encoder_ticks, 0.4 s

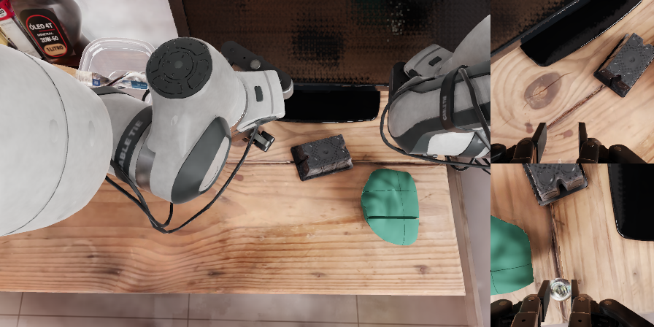R joints -21 23 6 -141 -10 163 -88, 460 -386 115, -1 -1 -100, 99 -13 0, 24. L joints -38 19 -1 -139 -14 174 11, 445 -57 180, 20 -19 -96, -59 -80 4, 36. Camera 153 -60 884, 31 1 -95, 1 -100 0
1813,2315,2119,449,1931,3907,1048,24,1618,2267,2041,464,1887,4029,2172,36

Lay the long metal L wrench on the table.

1813,2315,2119,449,1931,3907,1048,0,1542,2227,2155,437,1901,3973,1988,35
